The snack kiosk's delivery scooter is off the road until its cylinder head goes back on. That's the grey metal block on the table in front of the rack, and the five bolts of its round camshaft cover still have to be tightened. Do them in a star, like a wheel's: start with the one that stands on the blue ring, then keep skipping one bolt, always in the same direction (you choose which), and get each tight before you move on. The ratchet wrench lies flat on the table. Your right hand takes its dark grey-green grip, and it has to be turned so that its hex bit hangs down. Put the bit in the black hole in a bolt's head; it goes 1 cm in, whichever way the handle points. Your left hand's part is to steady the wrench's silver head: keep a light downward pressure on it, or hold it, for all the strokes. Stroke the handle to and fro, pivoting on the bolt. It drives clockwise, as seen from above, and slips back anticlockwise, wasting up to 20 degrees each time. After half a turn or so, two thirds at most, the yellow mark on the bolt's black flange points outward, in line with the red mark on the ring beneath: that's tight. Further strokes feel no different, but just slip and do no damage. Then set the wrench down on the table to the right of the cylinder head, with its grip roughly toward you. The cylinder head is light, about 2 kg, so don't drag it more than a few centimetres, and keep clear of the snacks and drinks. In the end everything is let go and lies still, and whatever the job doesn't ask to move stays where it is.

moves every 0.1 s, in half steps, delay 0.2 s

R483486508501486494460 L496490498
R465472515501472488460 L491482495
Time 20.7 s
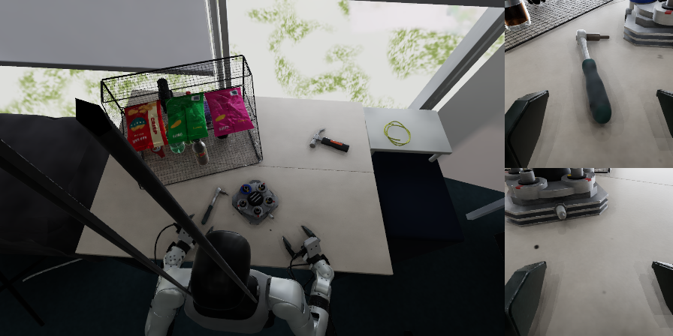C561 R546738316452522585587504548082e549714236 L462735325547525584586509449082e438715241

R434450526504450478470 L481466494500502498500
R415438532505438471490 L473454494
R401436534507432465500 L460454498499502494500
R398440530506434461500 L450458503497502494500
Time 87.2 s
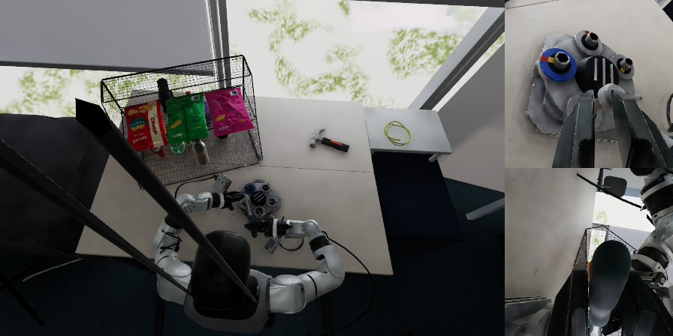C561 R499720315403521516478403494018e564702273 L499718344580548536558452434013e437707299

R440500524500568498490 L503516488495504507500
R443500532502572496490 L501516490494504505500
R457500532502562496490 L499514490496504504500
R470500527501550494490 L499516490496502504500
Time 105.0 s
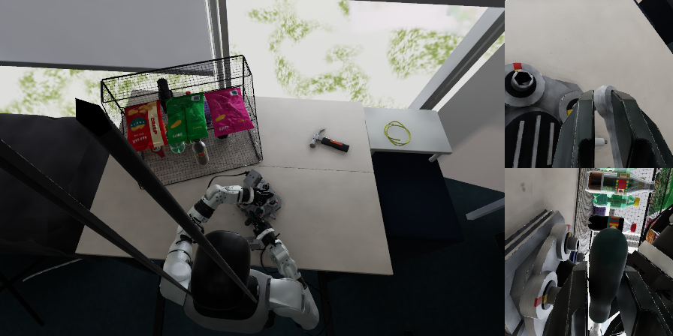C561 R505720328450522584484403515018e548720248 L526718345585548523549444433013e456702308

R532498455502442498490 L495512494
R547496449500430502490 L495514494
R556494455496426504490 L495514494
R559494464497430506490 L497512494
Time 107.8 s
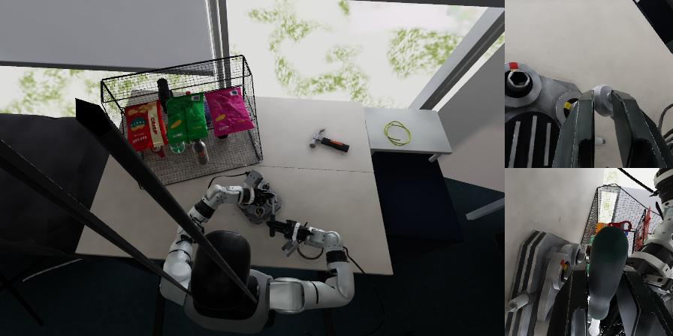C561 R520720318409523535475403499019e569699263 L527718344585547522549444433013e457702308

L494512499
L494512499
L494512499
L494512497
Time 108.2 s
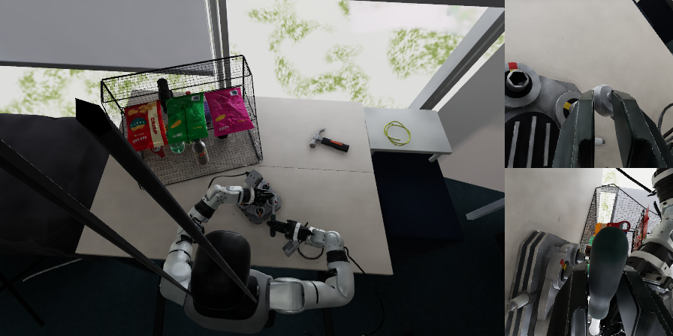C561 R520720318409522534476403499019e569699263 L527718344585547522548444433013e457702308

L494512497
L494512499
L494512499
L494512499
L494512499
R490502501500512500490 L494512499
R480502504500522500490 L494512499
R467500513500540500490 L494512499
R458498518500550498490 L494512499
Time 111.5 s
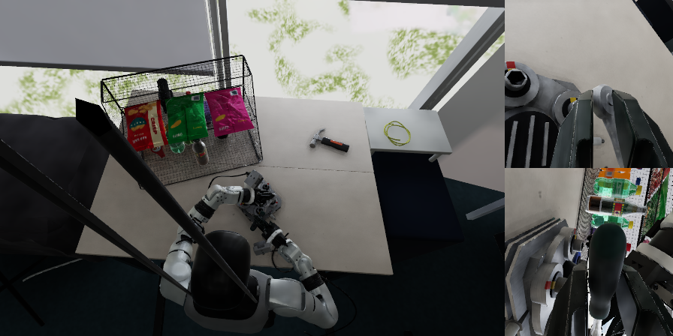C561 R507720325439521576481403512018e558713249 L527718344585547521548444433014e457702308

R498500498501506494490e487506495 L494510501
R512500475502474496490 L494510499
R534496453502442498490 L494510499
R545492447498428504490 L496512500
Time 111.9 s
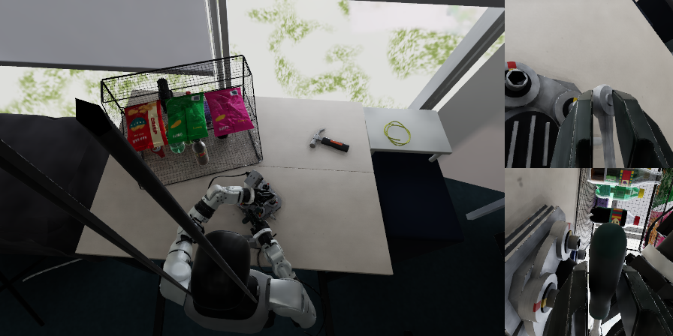C561 R504720330457523587482403516018e546721249 L527718344585547522548444433014e457702308

R554490455497426506490 L496512500
R557492462497428508490 L496512498
R554494473497440508490 L496510498
R548494481497448508490 L496510498
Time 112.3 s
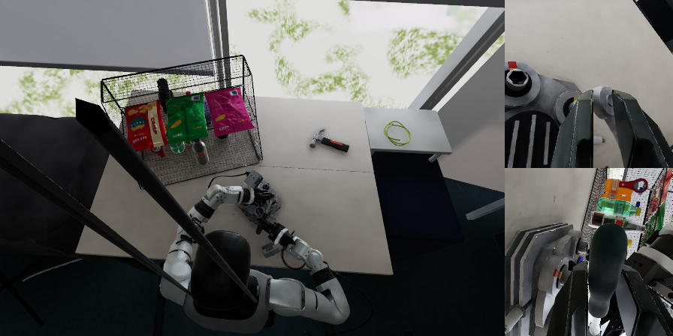C561 R513721321423525559472404505018e566704253 L527718344585547522548444433014e457702308

R521498492497482506490 L494512499
R496500498496510504490 L494512499
R471498511498538504490 L494512499
R458498518500550500490 L494512499
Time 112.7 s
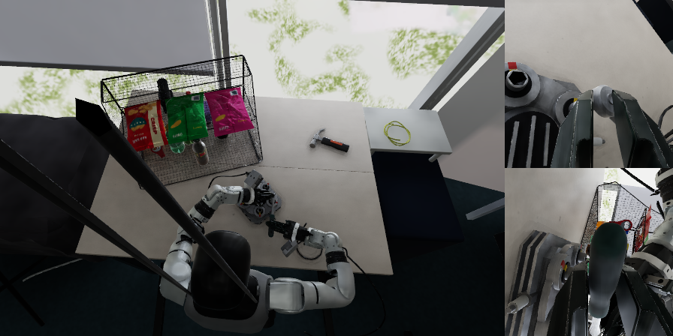C561 R519720318410523538475403499018e569699261 L527718344585547522548444433014e457702308

R452496529500560498490 L494512501
R451494533500564498490 L494510501
R456496540500566498490 L494512501
R458496544500568496490 L494510501
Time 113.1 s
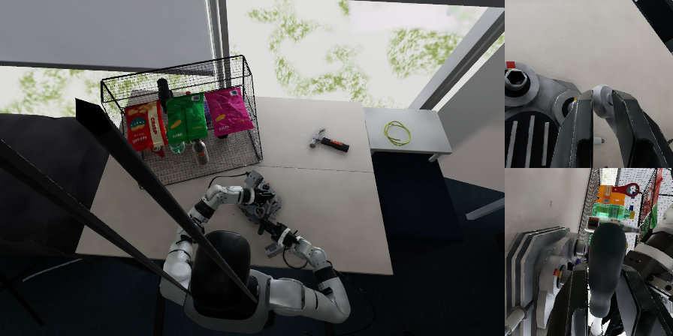C561 R512720321425521563478403507018e564706252 L527718344585547521548444433014e457702308

R469498537499556494490 L494510499
R479498528499544494490 L494510499
R489500513501522494490 L494512499
R494498503502510496490 L496512498
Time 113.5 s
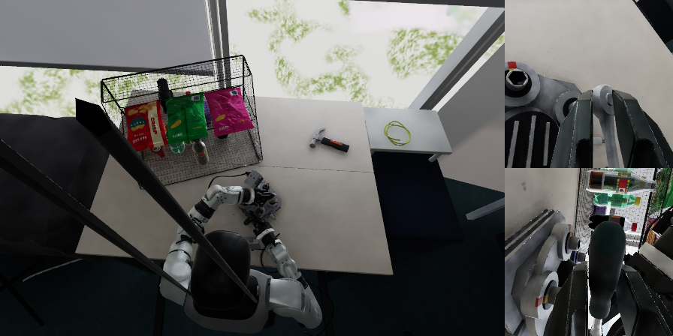C561 R505720328451522584483403516018e550719249 L527718344585547522548444433014e457702308

R498498496 L496510498
R498496496 L496510498
R498496496 L496512498
R498496496 L496512498
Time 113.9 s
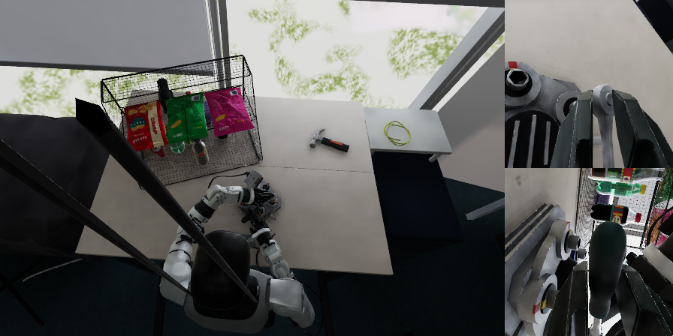C561 R504720330459523588482403517018e545722249 L527718344585548522548444433014e457702308

R498496498 L496512498
R496496498 L496510498
R496498498 L496512498
R498498498 L496512498
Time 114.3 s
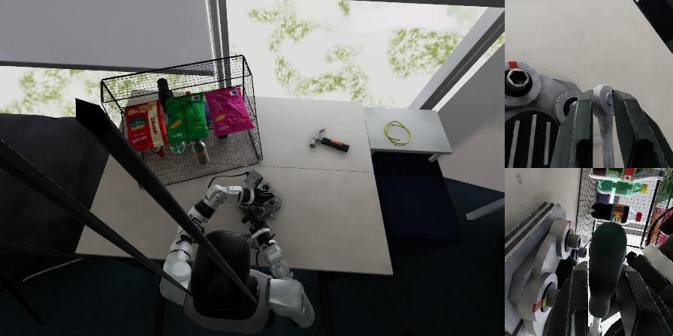C561 R504720330460524589481403517018e545722249 L527718344585548522548444433014e457702308

L496510498
L496510498
R496498498 L496512498
R506498483500480502490 L496510498
R515500468500462500490 L496510498
R534496457500440502490 L496512498
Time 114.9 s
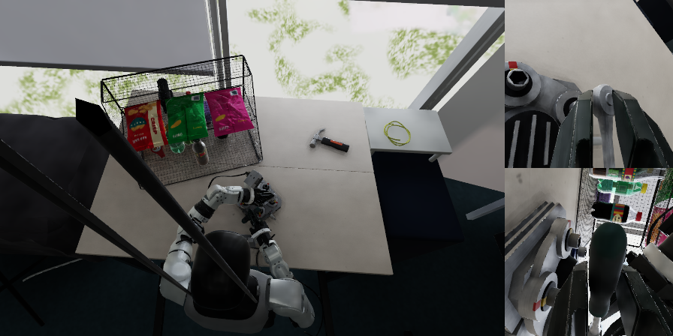C561 R504720330459523588481403517018e547720249 L527718344585548522548444433014e457702308

R546496451498428504490 L496512498
R556494457497422506490 L496512498
R559492464495426509490 L496512500
R556492477495438509490 L496510500
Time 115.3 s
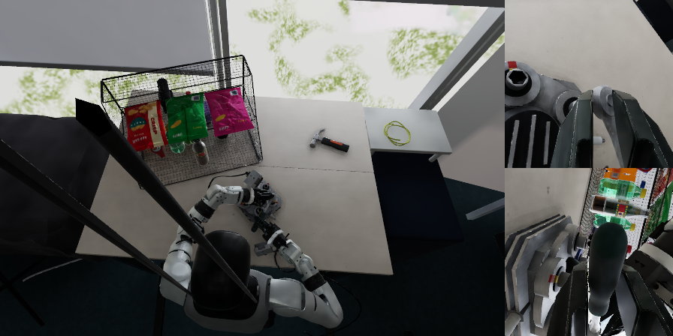C561 R510721322432524569473404507018e563708251 L527718344585548522548444433014e457702308

R553490485497448508490 L496512500
R527494493497482506490 L494510499
R504492504498512504490 L494510501
R479492514498540504490 L494510501
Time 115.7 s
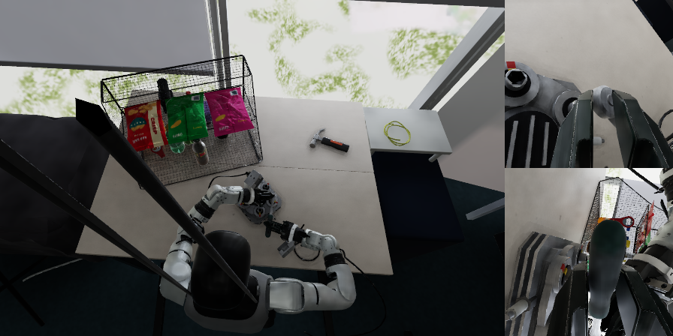C561 R517721318411524540474404499018e569699261 L527718344585547521548444432014e457702308

R464492522498550502490 L494512501
R459490530500558500490 L494510501
R457492536500562498490 L494510503
R460494542500566498490 L494510503
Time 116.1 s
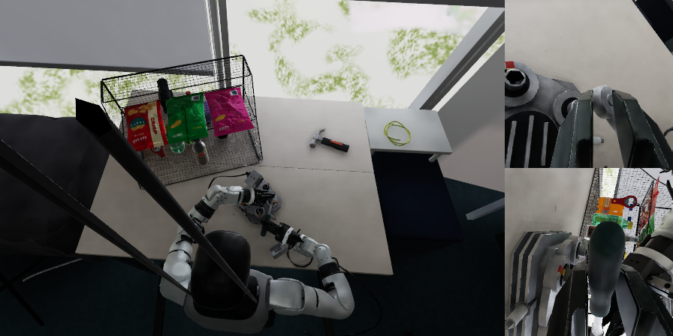C561 R514721320420522557477403505018e566703254 L527718344586547521548444432014e457702308

R460494546500568498490 L494510501
R474496541500556496490 L494510501
R481498532501542494490 L494510501
R492498517501520494490 L494510501
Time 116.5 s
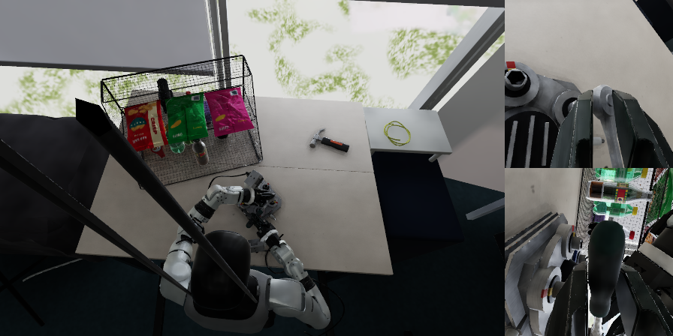C561 R506720327448522583483403515018e554716248 L527718344585548521548444432014e457702308

R495498509501508494490 L494510501
R498494502 L492494503
R498490502 L493478507
R498482502 L491462509
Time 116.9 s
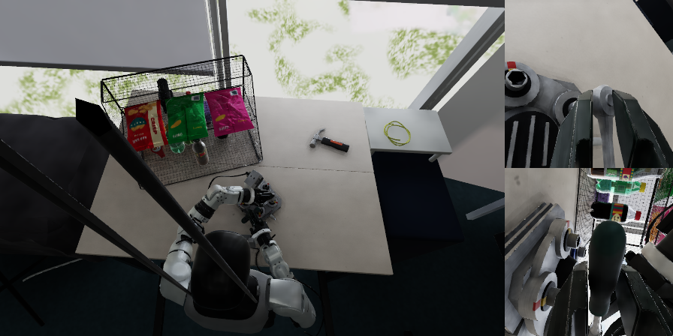C561 R504720330460523589483403518018e545721249 L527718344585548522548444432014e457702308

R498474502 L493448513
R498466502 L497442512501498494500
R498462502 L503438514503496490500
R508466501499494494490 L491442511511494489500
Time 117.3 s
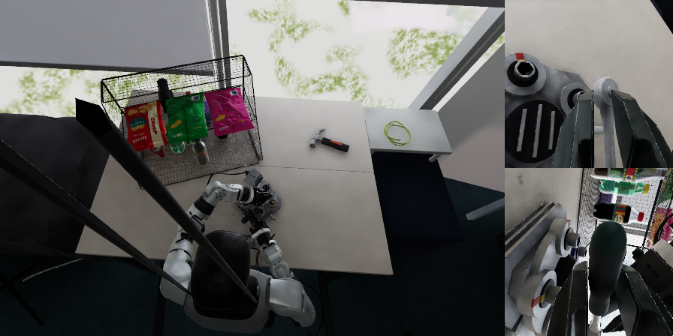C561 R504719329460525588481404519018e546721250 L524717344581555519552446433013e457699309

R520468500495490484490 L475444508515494491500
R544474496485478465490 L454440498525494492500
R559490490471468450490 L443430487531492489500
R571498487464462441490e597410553 L441424469541492488537
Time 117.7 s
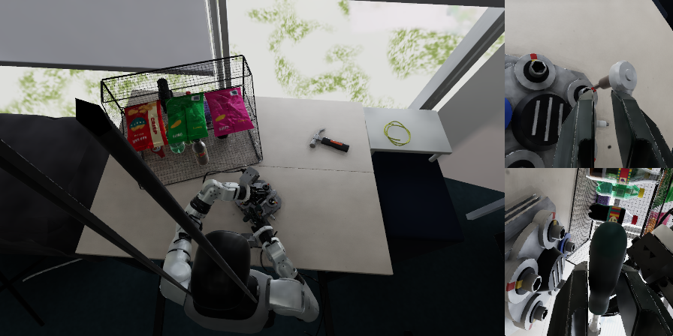C561 R506714329458530586473406519018e550719254 L519714344579557523555450433013e454699309

R571496487462462443490e577402549 L444426455547492490537
R579502488464462443490 L448432441549492491524
R583508488464462441490 L449436432551490491506
R587518488462464443490 L460442439543490490500
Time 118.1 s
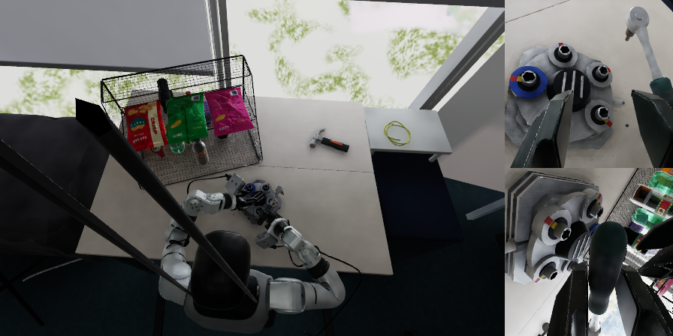C561 R517714326457562566435428525018e566704263 L507710338575553539561467428046e445705303

R589528486462464441490 L469444451537492488500
R597550485462466441490 L486456475521496488500
R601566484462466439490 L497464490511498489500e473486494
R599572485467470445490 L504472502505500487500e478482502
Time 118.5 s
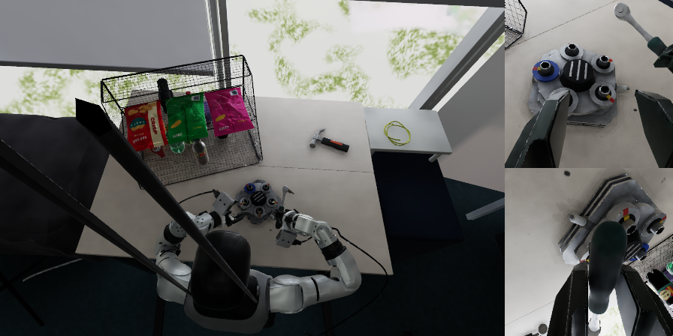C561 R531719323472587540408463516018e571689271 L499705328572544553564485425049e437710296

R595570489473472448490 L508474501503500488500
R578558495482482460490 L508474503503500486500
R562548500489488467490e492498519 L506476503501498490500
R541532506496496480490e497498510 L504480504501498492500
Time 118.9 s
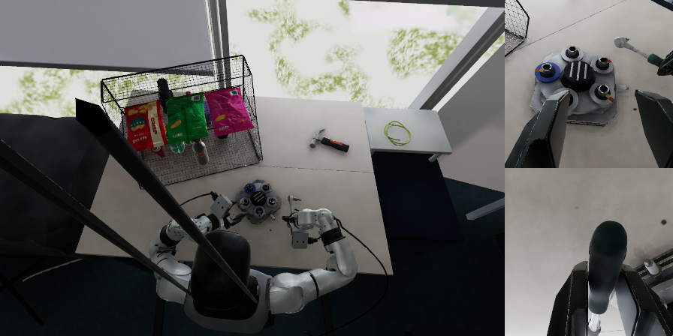C561 R544733319495598517400495498018e569688277 L498704327573542554564486425049e434708295

R529524511501502488490 L502488502
R517516512504506496490 L502496498e484488500
R513510515506506497490 Le482486500
R511500515504508500490
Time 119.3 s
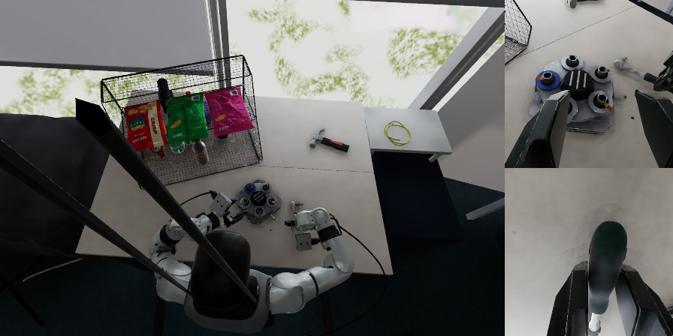C561 R549741318505599512401506492018e568689279 L499702328574539555565484425049e434708295

R511494513504508500490
R513492511504508500490
R511490511504506500490
R511490511504506500490
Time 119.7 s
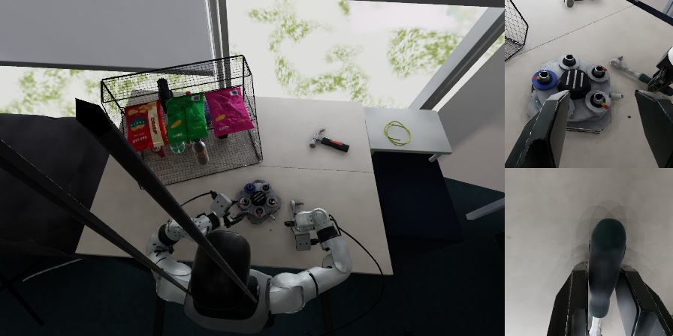C561 R549743318505599512400506492018e568691279 L499702327574539554564483425049e432706295

R511490511504506500490
R509490511504506500490
R507492509
R503494508
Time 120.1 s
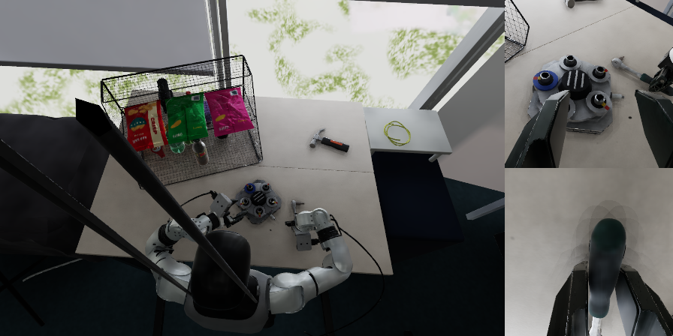C561 R550743318505599512400506493018e568691279 L499701327574539555564484425049e432706295

R500496504
hold
hold
hold
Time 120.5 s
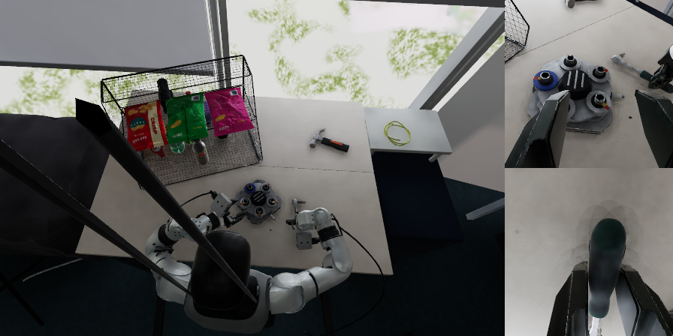C561 R551742319505599513400506495018e568691279 L499701327574539555564484425049e432706295

hold
R500500500500500500518
R500500500500500500518
R500500500500500500515
hold
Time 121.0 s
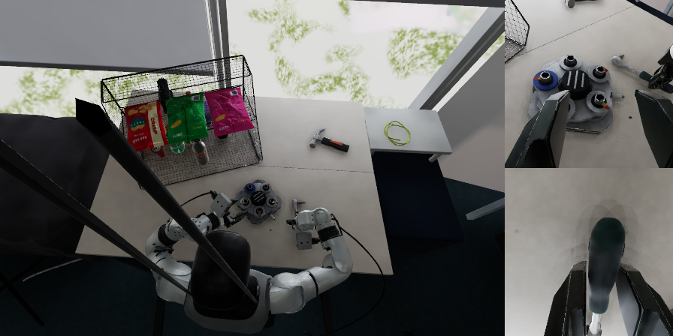C561 R551742319505599514400506495027e568691279 L499701327574539555564484425049e432706295

hold
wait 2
R500490498
R498478496
R497460492
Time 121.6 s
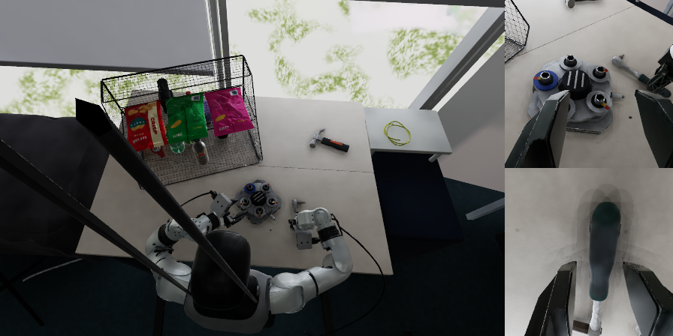C561 R551741319505599514400506495035e568690279 L499701327574539555564484425049e432706295

R497450486
R508442473
R518442460
R524454458
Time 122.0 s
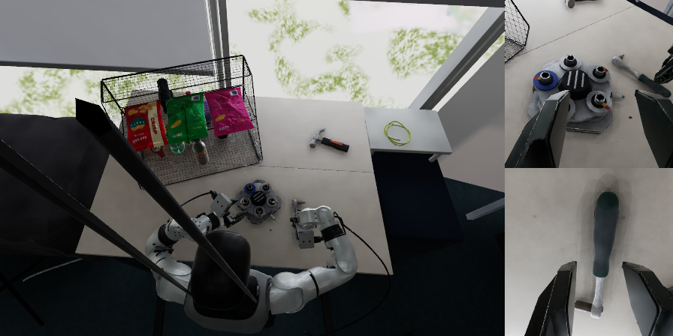C561 R552733319506599515400507495035e570684277 L499701327574539555564484425049e432706295

R519466462
R510482477e504472478
R503492490e501484490
R500502498
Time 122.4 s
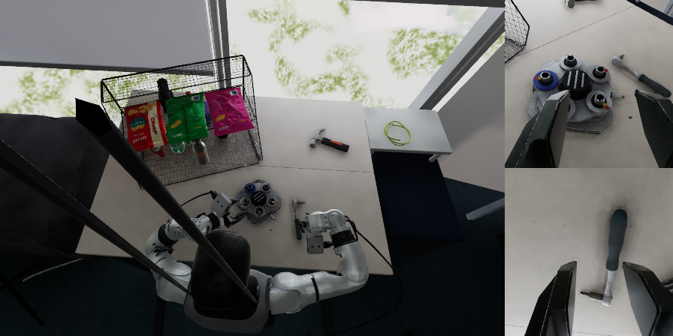C561 R556725312506599514400507496035e572677272 L499701327574539555564484425049e432706295

R504506498
R504506498
R502504500
R502504500
